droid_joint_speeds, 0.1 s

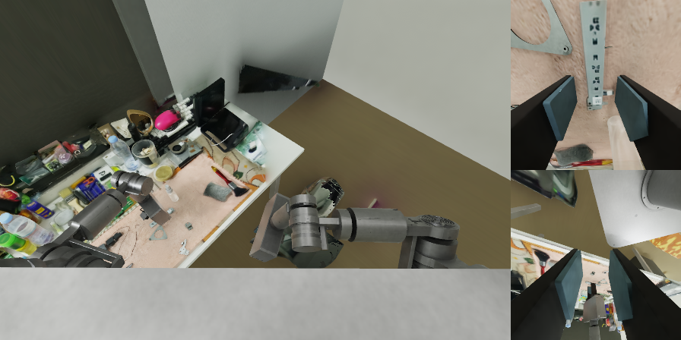R joints 136 -98 1 83 41 -74 18, 305 -10 185, 9 29 -95, -95 31 1, 25. L joints -110 -96 106 -51 -4 65 -150, 449 345 25, 9 -9 -99, 72 70 0, 39. Torso joints 12. Base. Camera 72 1 875, 56 0 -83, 0 -100 1

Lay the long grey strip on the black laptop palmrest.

[0.00, 0.00, 0.00, 0.00, 0.00, 0.00, 0.00, 0.68, -0.01, -0.02, -0.04, 0.05, 0.02, -0.04, 0.01, 0.52, 0.000, 0.000, 0.000, 0.00]
